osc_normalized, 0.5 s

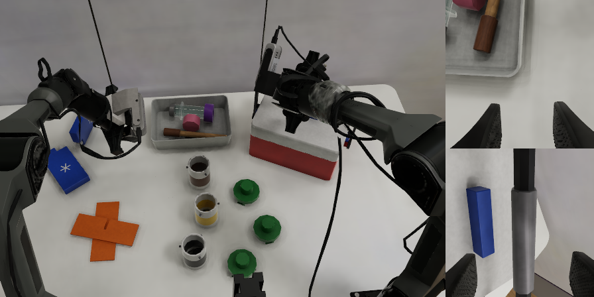R 422 -208 218, 61 -33 -72, 63 -34 70, 58. L 438 168 118, 19 -45 -88, -98 -7 -18, 31. Camera -211 34 919, 58 -6 -81, -10 -99 0

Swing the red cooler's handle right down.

[-0.001, 0.001, 0.004, 0.000, 0.000, 0.000, -0.15, 0.000, 0.000, 0.000, 0.000, 0.000, 0.000, 0.37]
